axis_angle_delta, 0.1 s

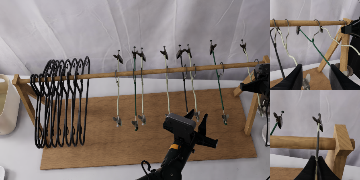R 587 -301 334, 90 15 -40, 16 -99 0, 2. L 412 -100 336, 90 -42 -12, -40 -91 14, 36. Camera 10 -1 1075, 55 12 -83, 10 -99 -8

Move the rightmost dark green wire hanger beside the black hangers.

right position: 0.0 0.0 0.0; gripper: 0.0
left position: -0.9 -3.0 -1.8; rotation: 0.48 -0.17 0.86 5.0; gripper: 3.6
